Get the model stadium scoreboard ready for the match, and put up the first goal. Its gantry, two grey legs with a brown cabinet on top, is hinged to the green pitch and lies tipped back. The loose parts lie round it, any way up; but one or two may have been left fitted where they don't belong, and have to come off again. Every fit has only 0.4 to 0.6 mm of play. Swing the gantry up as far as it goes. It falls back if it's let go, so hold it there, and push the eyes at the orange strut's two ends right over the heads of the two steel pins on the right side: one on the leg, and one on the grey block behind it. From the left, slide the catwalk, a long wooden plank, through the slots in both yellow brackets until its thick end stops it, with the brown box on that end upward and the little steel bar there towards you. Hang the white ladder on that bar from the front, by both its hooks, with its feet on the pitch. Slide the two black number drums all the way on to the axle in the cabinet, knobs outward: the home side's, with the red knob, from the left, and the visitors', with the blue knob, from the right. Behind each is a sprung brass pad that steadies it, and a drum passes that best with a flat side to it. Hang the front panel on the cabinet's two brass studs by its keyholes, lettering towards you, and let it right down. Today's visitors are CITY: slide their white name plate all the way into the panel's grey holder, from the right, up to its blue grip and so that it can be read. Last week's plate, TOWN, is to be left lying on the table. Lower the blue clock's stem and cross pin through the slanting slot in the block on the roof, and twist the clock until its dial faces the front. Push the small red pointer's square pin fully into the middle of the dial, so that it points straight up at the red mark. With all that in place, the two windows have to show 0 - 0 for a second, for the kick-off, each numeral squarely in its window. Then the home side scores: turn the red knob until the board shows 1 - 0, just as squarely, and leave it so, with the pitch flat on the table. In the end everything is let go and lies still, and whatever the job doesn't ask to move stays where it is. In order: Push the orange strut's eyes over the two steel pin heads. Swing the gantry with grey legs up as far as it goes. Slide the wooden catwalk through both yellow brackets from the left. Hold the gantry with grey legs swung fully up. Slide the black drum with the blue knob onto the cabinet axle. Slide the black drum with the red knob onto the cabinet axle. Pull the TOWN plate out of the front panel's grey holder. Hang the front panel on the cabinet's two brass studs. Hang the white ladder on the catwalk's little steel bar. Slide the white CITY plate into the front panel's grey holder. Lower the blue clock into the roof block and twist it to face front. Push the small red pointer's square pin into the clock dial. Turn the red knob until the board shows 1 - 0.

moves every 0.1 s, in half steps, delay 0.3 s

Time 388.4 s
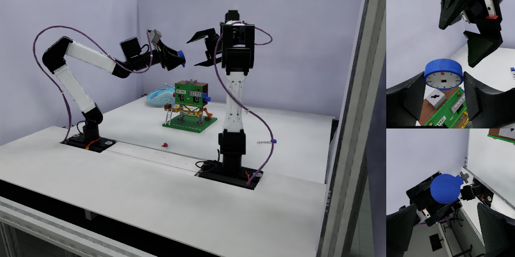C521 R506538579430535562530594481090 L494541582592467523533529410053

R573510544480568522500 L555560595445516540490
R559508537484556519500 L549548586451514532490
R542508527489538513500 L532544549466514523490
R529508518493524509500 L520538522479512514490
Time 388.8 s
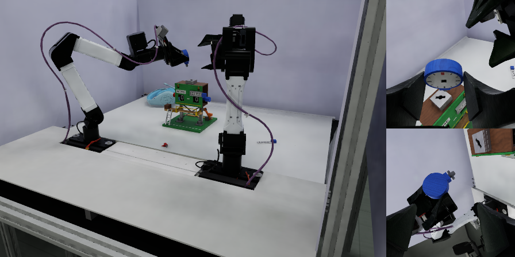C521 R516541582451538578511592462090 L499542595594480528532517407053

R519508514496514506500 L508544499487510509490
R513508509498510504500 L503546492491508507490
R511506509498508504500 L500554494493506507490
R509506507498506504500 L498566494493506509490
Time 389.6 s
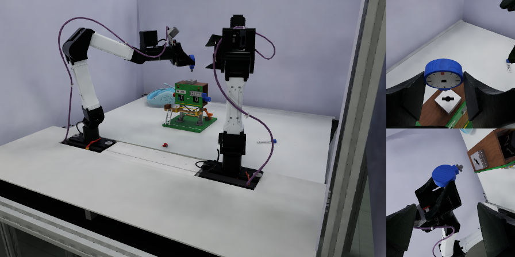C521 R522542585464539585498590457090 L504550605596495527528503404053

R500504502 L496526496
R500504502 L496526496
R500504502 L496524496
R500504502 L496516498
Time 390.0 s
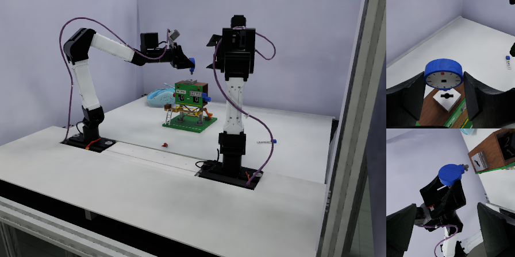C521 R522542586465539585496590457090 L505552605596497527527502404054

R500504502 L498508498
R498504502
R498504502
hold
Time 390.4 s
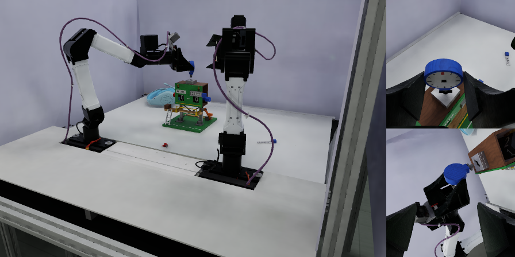C521 R522542586465539585496590457090 L504555604597499526526501403054

hold
hold
hold
L500500500500502500490
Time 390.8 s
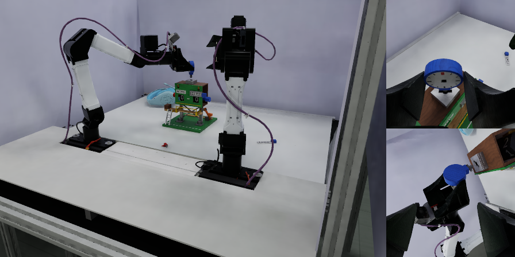C521 R522542586465540585496590456090 L504555604597499525525501403054

L502502498498504498490
L502506500
L502508502
L502512504
L502510504
L502510502
L502510502496502502490
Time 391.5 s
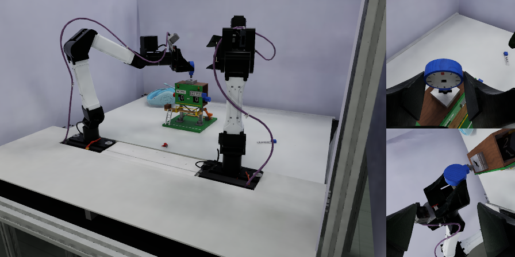C521 R522542586465540585496590456090 L504556604597498524524501403054

L500508500
L500506500
hold
hold
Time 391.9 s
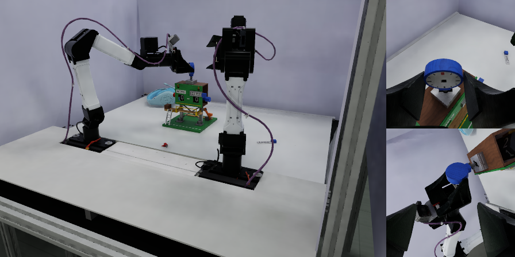C521 R522542586465540585496590456090 L504557605597498524524501403054

hold
hold
hold
hold
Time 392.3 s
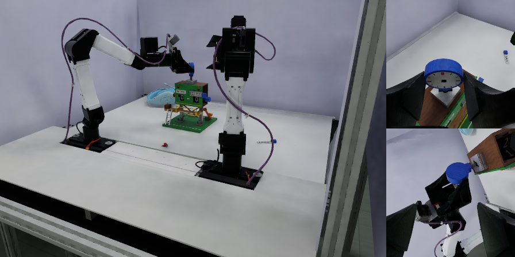C521 R522542586465540585496590456090 L504557605597498523523501403054

L500504502
L500506502
L500506502
L502504500
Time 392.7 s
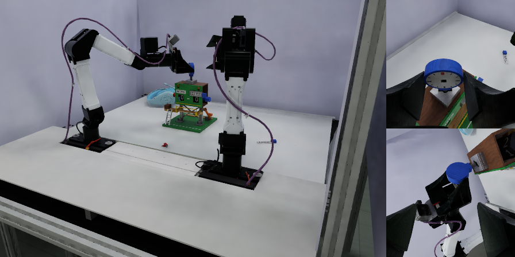C521 R522542586465540585496590456090 L504557605597498523523500403054

L500504500
L500504500
L500506500
L500508498
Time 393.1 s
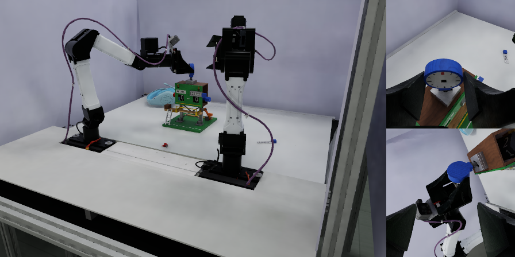C521 R522542586465540585496590456090 L504558605597499523523499403054

L500508500
L500506498
L500504500
L500504500
L500504500
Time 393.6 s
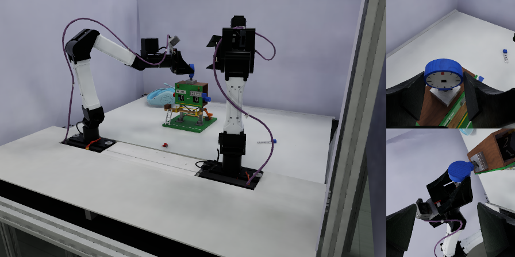C521 R522542586465540585496590456090 L504559605597499523523499403054

hold
hold
hold
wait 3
L500500500
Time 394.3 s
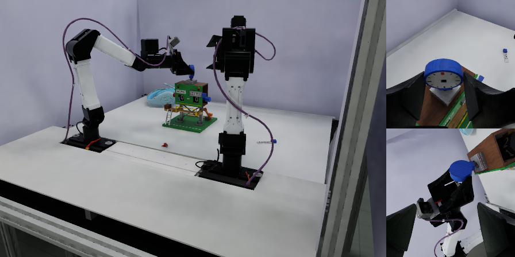C521 R522542586465540585496590456090 L504560605597499523523499403054

L500504500
L500506500
L500508500
L500510500
L500512500
L500514500
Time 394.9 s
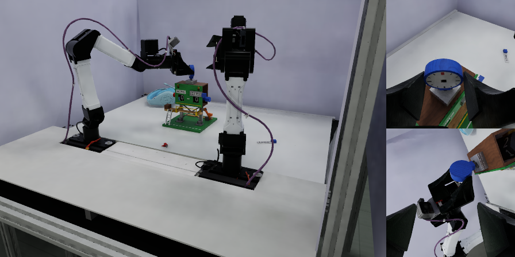C521 R522542586465540585496590456090 L504560605597499523523499403054

L500514500
L500510500
L500508502
L500504502
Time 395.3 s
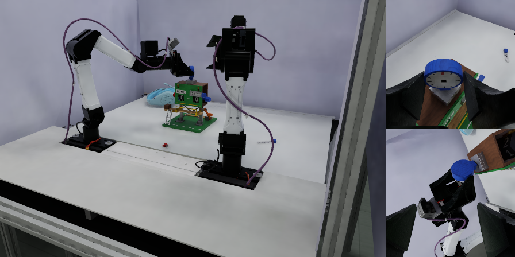C521 R522542586465540585496590456090 L504561605597498523523500403054

L500504502
L500504502
L500504500
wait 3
L500502502500496500490
L502504504500492500490
L500504506500488500490
L497502510500484500490
L497504512500480502490
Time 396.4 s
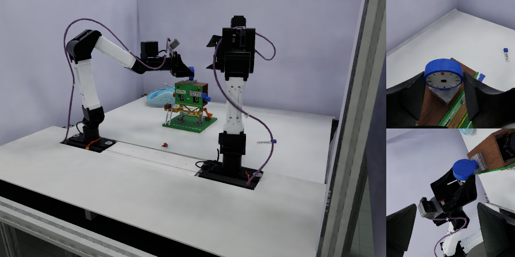C521 R522542586465540585496590456090 L504562605597498523523500403054

L495504514498476502490
L495502514500472502490
L493502513500472502490
L493504513500470502490
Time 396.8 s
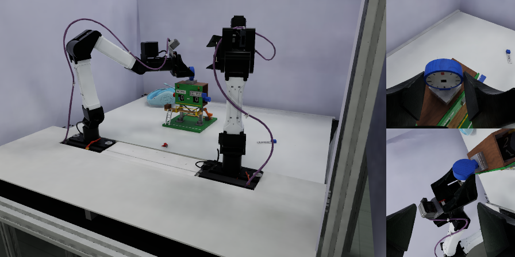C521 R522542586465540585496590456090 L504562605596498526526500403054

L493504513500470502490
L491502513500470502490
L491502513500472502490
L491502513500472502490
